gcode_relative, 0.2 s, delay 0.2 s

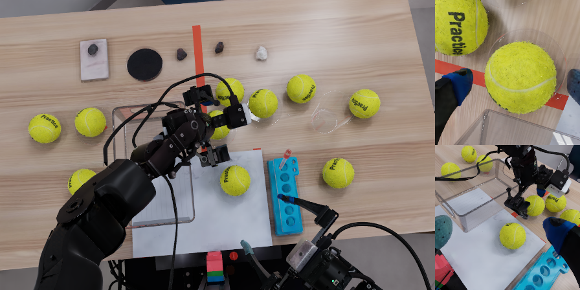R 133 -91 195, 71 66 -25, 70 -70 12, 92. L 352 -27 38, 27 -33 -90, -96 -18 -22, 92. Camera 128 -10 816, 22 -2 -97, -9 -100 0

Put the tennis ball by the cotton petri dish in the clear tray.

T1 G91 G1 X12.5 Y-17.7 Z-6.9 A-3.1 B1.2 C-1.2 S82.1
T2 G91 G1 X0.0 Y0.0 Z0.0 A0.0 B0.0 C0.0 S47.8
